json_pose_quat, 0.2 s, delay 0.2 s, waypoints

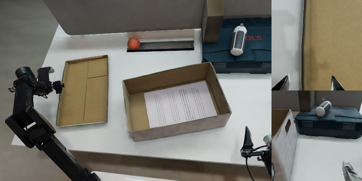R 243 -274 156, 98 14 -13, 15 -99 0, 88. L 417 600 87, 45 6 -89, 16 -99 2, 51. Camera -4 -14 879, 46 22 -86, 12 -97 -19
{"right": {"position": [0.243, -0.274, 0.156], "rotation": [0.048, -0.750, -0.055, -0.657], "gripper": 0.088}, "left": {"position": [0.417, 0.600, 0.087], "rotation": [0.011, -0.969, -0.081, -0.231], "gripper": 0.051}}

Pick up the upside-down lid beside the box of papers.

{"left": {"position": [0.418, 0.607, 0.077], "rotation": [0.014, -0.974, -0.086, -0.208], "gripper": 0.050}}
